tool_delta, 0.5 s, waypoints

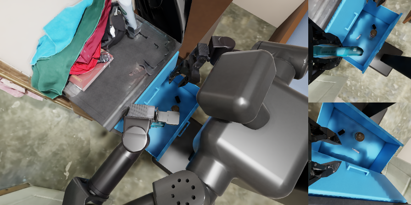R 117 938 374, -42 87 -24, -90 -37 23, 54. L -36 813 125, 0 100 0, -10 0 -99, 33. Camera 835, 0 96 27, 100 0 0

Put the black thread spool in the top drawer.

R453399665536481469501 L500500500500500500467
